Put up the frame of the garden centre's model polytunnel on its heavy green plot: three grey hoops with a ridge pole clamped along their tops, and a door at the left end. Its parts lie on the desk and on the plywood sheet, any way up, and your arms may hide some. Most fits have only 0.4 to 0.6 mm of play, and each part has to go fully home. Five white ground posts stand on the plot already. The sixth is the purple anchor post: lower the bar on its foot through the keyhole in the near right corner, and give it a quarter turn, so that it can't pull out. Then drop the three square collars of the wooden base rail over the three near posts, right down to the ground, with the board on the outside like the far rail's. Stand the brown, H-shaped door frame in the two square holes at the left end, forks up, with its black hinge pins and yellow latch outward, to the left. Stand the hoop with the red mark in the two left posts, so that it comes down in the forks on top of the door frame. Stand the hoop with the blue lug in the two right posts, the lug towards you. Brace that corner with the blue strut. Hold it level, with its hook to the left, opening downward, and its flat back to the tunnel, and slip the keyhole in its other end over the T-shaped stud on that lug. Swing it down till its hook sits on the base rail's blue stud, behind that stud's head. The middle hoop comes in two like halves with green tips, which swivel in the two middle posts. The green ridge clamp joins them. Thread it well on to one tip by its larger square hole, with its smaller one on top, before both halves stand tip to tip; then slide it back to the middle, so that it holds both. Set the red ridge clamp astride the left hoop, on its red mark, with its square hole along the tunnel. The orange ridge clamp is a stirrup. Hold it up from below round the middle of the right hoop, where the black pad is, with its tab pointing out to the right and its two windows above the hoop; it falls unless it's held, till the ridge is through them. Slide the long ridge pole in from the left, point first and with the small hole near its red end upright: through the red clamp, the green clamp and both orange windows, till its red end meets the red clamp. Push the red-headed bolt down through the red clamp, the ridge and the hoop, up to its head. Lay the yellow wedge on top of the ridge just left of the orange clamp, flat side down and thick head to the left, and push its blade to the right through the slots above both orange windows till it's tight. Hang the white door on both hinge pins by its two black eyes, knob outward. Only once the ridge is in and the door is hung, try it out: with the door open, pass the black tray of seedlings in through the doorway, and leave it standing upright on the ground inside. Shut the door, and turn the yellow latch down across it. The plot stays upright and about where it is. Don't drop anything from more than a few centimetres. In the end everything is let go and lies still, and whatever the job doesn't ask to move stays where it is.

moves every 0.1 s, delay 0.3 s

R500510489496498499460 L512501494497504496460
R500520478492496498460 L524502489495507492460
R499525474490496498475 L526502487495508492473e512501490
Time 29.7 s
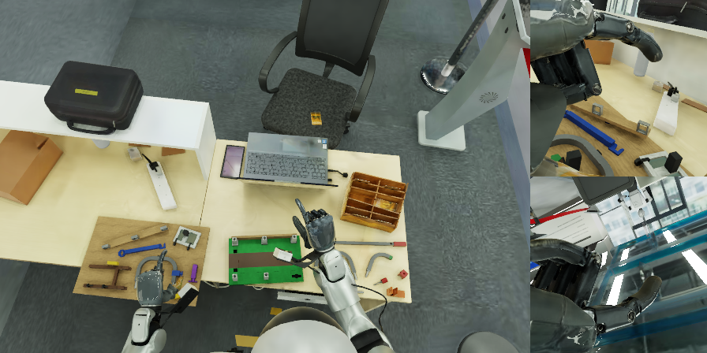C563 R524747350452515586497401515092e572773256 L427789319532568566546550427096e403763213

R499525474490496498491 L526503487494508492487e515502489
R500525473490495498500e519507477 L528503486494507490495
R500525474491496498500e519505478 L527502486494508491500
R500525474491496498500 L526502486494508491500
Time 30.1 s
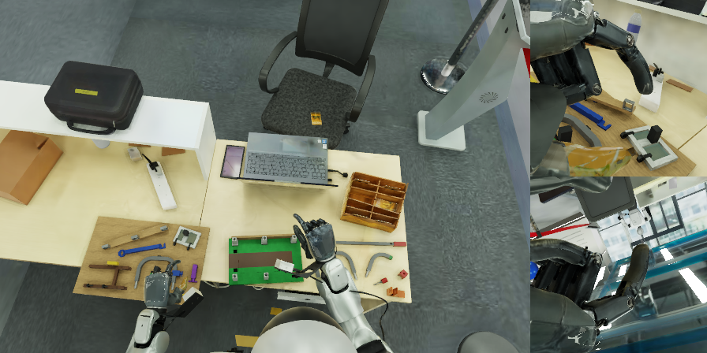C563 R524754342448525582494403525045e575776249 L436790315545568558543541419045e404763211

R499525473490495498500 L527502486494508491500
R500524474491495498500 L527503487495508492500
R499524473491496498500 L527502487495508491500
R499525472490496498500 L527502487494508491500
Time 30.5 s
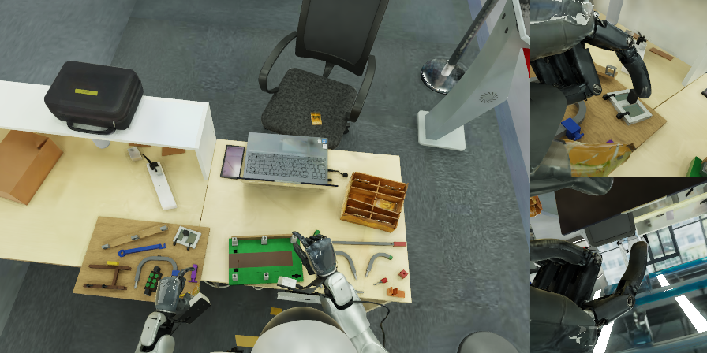C563 R524763331444537574489408538043e581778240 L447791310560565547538528412042e407763209

R499524474490496498500 L526502488494508492500
R500524474490495498500 L527501488495508491500
R500525473490495498500 L528500488495508490500
R500524474491496498500 L526501489495508491500
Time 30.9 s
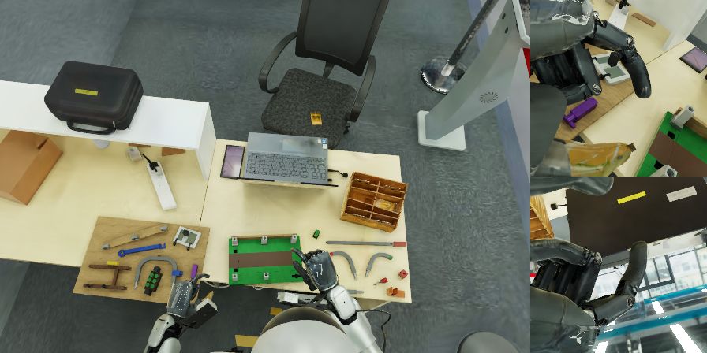C563 R523773321441548565484414549043e585778231 L458792304572561533530516406042e408763209

R499524474491496498500 L526502489495508491500
R499524473490495498500 L528502488494508491500
R499523473490495498500 L527501488494508492500
R499523473491496498500 L515500494498504495500
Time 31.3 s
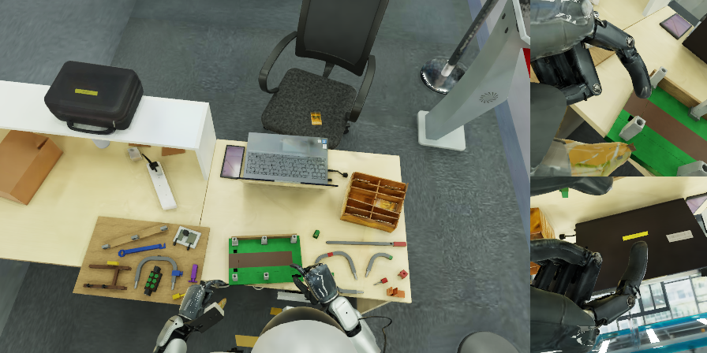C563 R523783310439558554478422559043e589778224 L469793299583552520520505402042e409764210

R499524473491496498500 L504499500
R499522475491496498500e511496491
R500514484494497499500e509497496
R500512488495497499500
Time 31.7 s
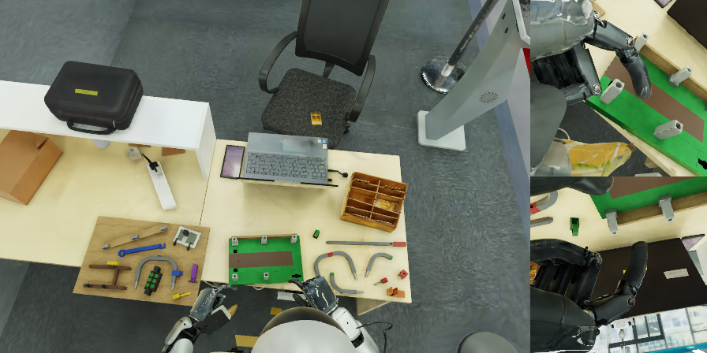C563 R523792300438566542472431567043e593776218 L477793295588546510512497401042e411766211

R500513487495497499500
R500512487495498499500
R500510489496499499500
R500508491497499499500
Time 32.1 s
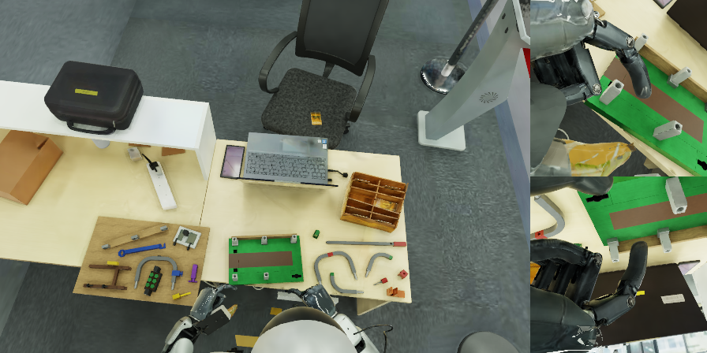C563 R523798294437570533468438571043e595775215 L477793295589545510512498401042e411766211

R500507492497499499500
R500506494
R500505494498499500500
R500505494
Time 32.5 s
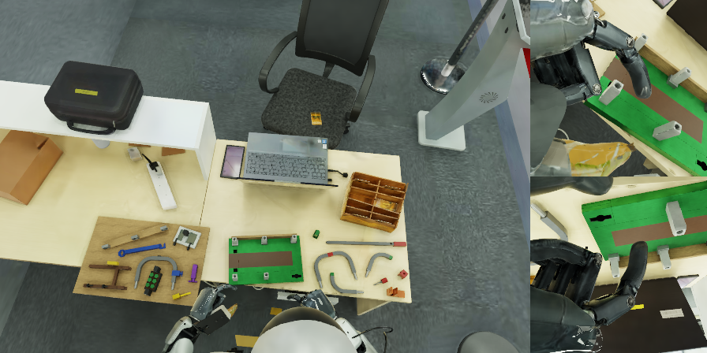C563 R523802290438573529466441574043e596775214 L477793296589545510512498401042e411766211

R500505494498499500500
R500504495
R500503497
R499502498
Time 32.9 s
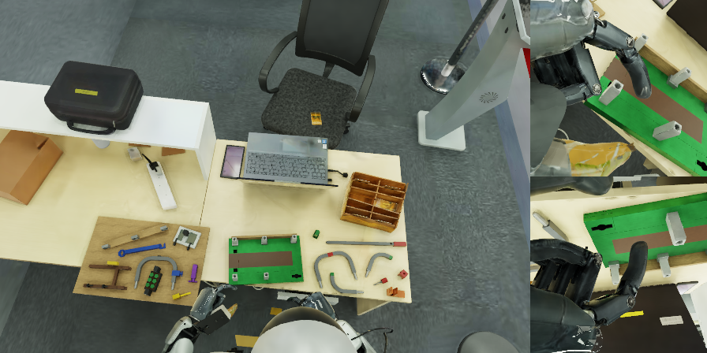C563 R523803288437573527465443575043e597775213 L477793296589545510512498401042e411766211

hold
hold
hold
L495503502503505505492
